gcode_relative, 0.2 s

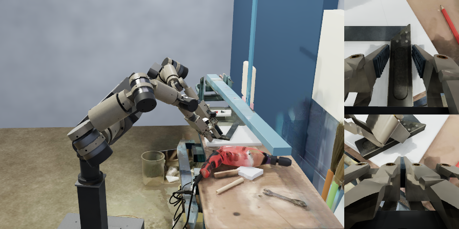R 653 -46 34, 47 45 -76, 69 -72 0, 0. L 695 11 38, 60 -14 -79, -24 -97 0, 36. Base. Camera 692 -1762 782, -12 93 -34, 99 13 0

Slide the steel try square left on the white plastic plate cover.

T1 G91 G1 X0.1 Y0.3 Z0.0
T2 G91 G1 X-1.5 Y9.3 Z0.4 A-0.1 B-0.1 C-2.0 S20.4
